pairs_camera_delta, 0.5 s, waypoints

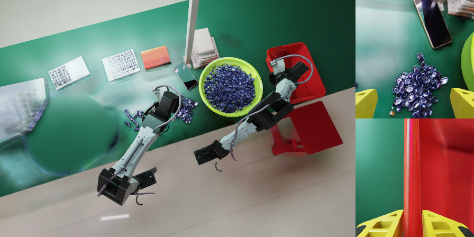R 564 -260 956, 19 -47 86, 89 -27 -35, 16. L -37 -88 814, 15 -47 87, 93 -24 -28, 69. Camera 956, 0 -21 -98

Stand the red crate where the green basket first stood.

R: position x=-4 y=+0 z=-40 rotation rx=-1.8 ry=-2.7 rz=+0.6 grip=-16 | L: position x=-95 y=+24 z=-19 rotation rx=-3.9 ry=-9.1 rz=+3.4 grip=-1
